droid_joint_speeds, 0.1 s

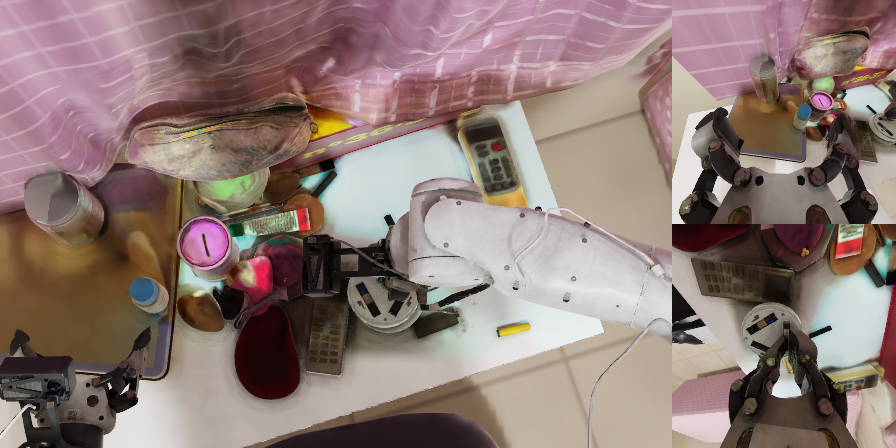R joints -25 -48 6 -100 -31 -16 67, 368 -108 66, 5 22 -97, 98 -22 0, 3. L joints 127 -79 -92 -136 78 -4 -16, 351 233 216, 94 -17 -29, -17 -99 2, 120. Camera 186 -8 1288, 20 -4 -98, -21 -98 0

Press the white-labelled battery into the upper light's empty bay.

[-0.03, -0.02, -0.01, 0.05, -0.04, -0.01, -0.05, 0.98, 0.00, 0.00, 0.00, 0.00, 0.00, 0.00, 0.00, 0.00]
